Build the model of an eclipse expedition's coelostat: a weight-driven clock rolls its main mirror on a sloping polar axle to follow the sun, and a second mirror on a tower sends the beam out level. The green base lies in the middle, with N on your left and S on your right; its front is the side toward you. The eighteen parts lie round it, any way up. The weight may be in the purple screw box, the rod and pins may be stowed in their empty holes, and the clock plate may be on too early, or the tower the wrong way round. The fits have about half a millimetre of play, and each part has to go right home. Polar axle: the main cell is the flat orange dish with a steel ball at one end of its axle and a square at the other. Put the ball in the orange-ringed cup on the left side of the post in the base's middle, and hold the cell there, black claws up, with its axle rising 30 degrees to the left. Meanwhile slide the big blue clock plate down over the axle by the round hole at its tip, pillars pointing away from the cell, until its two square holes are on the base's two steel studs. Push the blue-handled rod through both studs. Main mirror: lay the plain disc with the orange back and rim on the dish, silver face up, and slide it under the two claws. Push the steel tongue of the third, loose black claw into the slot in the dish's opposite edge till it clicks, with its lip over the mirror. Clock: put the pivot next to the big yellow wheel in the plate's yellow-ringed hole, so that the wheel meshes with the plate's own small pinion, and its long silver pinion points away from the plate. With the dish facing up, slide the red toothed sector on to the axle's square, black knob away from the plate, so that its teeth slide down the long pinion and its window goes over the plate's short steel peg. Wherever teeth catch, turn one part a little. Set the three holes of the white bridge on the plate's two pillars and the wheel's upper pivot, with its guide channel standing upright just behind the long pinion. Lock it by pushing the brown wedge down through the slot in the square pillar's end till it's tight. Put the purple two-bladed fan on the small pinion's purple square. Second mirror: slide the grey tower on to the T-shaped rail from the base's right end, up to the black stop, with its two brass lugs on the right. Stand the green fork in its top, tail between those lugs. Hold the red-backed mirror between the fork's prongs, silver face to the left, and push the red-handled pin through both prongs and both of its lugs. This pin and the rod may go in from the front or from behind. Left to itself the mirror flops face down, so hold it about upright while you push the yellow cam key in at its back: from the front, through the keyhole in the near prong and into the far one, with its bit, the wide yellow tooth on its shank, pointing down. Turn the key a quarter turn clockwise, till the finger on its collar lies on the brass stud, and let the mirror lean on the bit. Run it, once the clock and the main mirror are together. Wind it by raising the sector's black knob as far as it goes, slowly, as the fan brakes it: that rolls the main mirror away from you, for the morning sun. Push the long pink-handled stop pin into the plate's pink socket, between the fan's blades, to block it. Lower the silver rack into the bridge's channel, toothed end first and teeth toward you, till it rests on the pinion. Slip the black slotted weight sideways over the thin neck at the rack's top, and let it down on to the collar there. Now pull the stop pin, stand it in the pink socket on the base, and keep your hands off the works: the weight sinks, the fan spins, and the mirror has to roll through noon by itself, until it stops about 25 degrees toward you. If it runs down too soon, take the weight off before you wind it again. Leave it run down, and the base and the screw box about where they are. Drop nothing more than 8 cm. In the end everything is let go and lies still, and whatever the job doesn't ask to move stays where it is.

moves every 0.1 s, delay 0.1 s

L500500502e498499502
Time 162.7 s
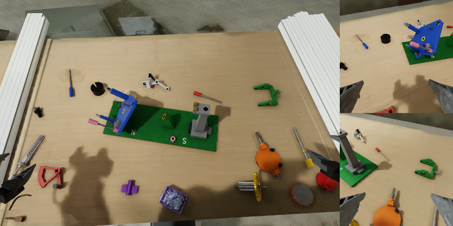C562 R600632296465559573590499545082e599603175 L403634286528560575594501465083e414590166

L501500507500500497500e491498506
L502500515499501493500e482495514
L503501522498502489500e473493522
L505503529498502487500e468492530
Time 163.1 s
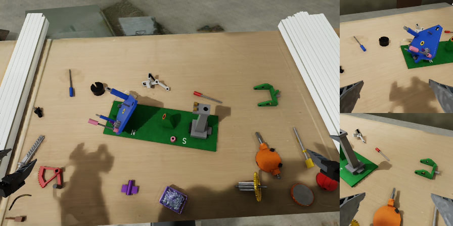C562 R600632296465559573590499545082e599603175 L404634291532557575593494464083e409589170

L507505536497501485500e465492537
L511508541495501482500e463493546
L515512545493501481500e464495553
L519517549492501481500e467499559
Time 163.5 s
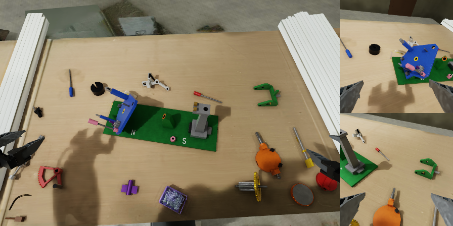C562 R600632296465559573590499545082e599603175 L408635306546551573589470465083e396586186

L524520551491501480500e471502564
L528524551489500480500e478506566
L532528549488500481500e484510566
L536530546488500483500e491513564
